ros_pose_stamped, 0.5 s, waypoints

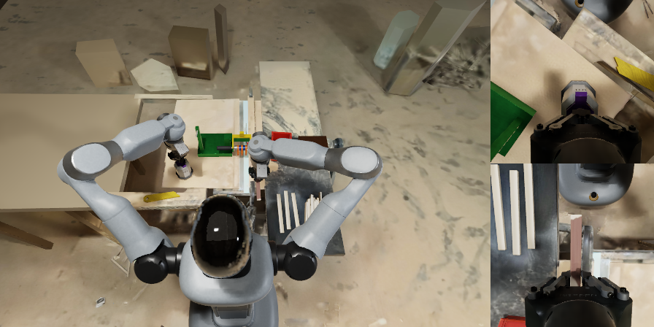R 394 -125 113, 5 -1 -100, -1 100 -1, 17. L 489 237 122, 7 5 -100, -58 81 0, 0. Camera -161 -40 1215, 51 -2 -86, -2 -100 2
right_pose: {position: {x: 0.3937, y: -0.1253, z: 0.1127}, orientation: {x: -0.003, y: 1.000, z: -0.005, w: 0.023}}
right_gripper: {position: 0.0173}
left_pose: {position: {x: 0.4890, y: 0.2366, z: 0.1224}, orientation: {x: -0.306, y: 0.951, z: 0.013, w: 0.042}}
left_gripper: {position: 0.0000}

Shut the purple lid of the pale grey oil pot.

right_pose: {position: {x: 0.4637, y: -0.0590, z: 0.0769}, orientation: {x: -0.003, y: 1.000, z: -0.003, w: 0.025}}
right_gripper: {position: 0.0000}
left_pose: {position: {x: 0.4885, y: 0.2376, z: 0.1416}, orientation: {x: -0.299, y: 0.953, z: 0.014, w: 0.039}}
